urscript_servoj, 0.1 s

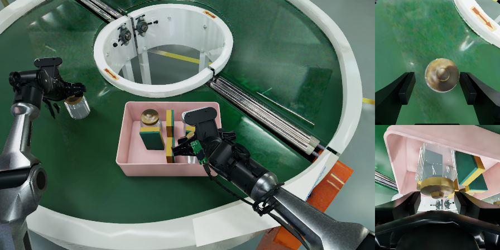R joints 39 102 -80 -24 34 38, 410 -33 151, 68 21 -71, -30 96 0, 57. L joints 7 139 -135 0 58 2, 609 387 104, 58 6 -82, 11 -99 0, 70. Camera 16 5 756, 58 -2 -81, -1 -100 2
servoj([0.6808, 1.7748, -1.3919, -0.4267, 0.5946, 0.6715]) # right
rq_move(49) # right
servoj([0.1247, 2.4277, -2.3638, -0.0016, 1.0181, 0.0306]) # left
rq_move(1) # left

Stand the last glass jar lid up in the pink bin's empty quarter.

servoj([0.6855, 1.8153, -1.2790, -0.5285, 0.4642, 0.8019]) # right
rq_move(64) # right
servoj([0.1110, 2.4325, -2.3150, 0.0058, 0.9469, 0.0132]) # left
rq_move(0) # left
